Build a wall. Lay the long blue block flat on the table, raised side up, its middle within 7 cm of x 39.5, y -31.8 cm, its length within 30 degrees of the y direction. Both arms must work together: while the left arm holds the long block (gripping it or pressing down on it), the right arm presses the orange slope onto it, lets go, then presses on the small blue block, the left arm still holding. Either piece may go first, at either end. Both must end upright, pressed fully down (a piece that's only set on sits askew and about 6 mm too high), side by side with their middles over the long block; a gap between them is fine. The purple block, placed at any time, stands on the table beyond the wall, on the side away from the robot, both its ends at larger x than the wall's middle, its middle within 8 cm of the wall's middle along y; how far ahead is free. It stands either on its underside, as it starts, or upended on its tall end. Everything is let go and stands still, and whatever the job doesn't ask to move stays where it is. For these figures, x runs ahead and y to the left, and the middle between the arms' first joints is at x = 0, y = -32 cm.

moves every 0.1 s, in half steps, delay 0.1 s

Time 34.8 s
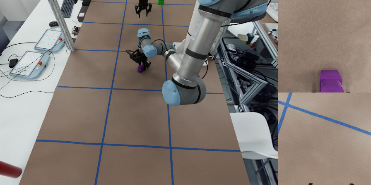C556 R510709592500600499596500527062 L509747478500600500428500570052

L500500502500500500460
hold
L500498502500500500463
L500498502500500500468
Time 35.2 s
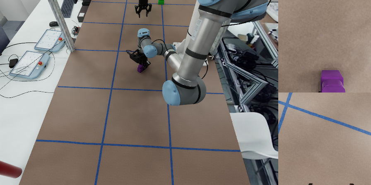C556 R510709592500600499596500527062 L509747478500600500428500570032

L500468500500500500468
L500438500500500500468
L496384504
L491340507
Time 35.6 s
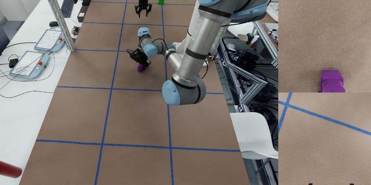C556 R510709592500600499596500527062 L509744478500600499428500570032

L464332540
L437336572
L406380610
L383418638
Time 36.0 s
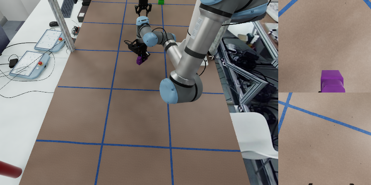C556 R510709592500600499596500527062 L504724484500600500428500570032

L368454655
L359474664
L359496664
L361512662
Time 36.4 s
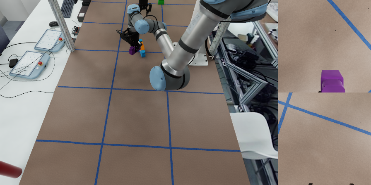C556 R510709592500600499596500527062 L489719502500600499428500570032

L386552632
L410586603
L442614566
L465632538
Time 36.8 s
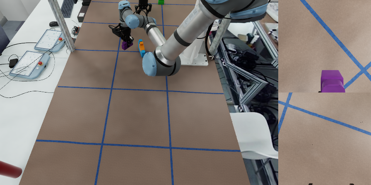C556 R510709592500600499596500527062 L477725517500600499428500570032

L484624522
L493610511
L496584504
L498564502
